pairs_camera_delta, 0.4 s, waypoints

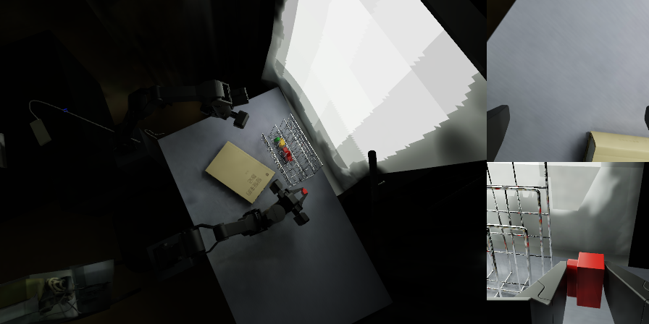R 223 113 1098, 78 -50 36, 60 77 -21, 18. L -65 -172 1188, 12 22 97, 90 39 -20, 85. Camera 1193, -1 -27 -96

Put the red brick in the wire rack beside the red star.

R: position x=-75 y=-105 z=-73 rotation rx=-1.8 ry=-0.4 rz=+11.1 grip=-18 | L: position x=+0 y=+0 z=+0 rotation rx=+0.0 ry=+0.1 rz=+0.0 grip=+1
